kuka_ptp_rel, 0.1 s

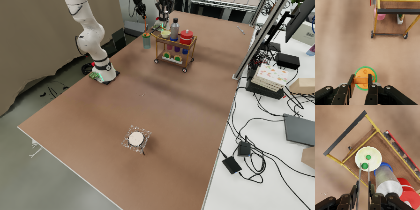R joints 22 -1 38 -105 -13 102 -77, 321 -75 385, 20 -14 -97, 64 77 2, 28. L joints -6 -63 -72 -127 -38 105 -61, 41 50 294, 42 2 -91, 5 -100 0, 27. Camera 825 -1088 780, -30 52 -80, 87 49 -1

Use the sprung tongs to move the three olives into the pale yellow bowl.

R: PTP_REL {A1 -0.05, A2 -0.08, A3 0.00, A4 0.00, A5 0.09, A6 -0.01, A7 -0.07}
R: GRIP(26.0)
L: GRIP(0.0)
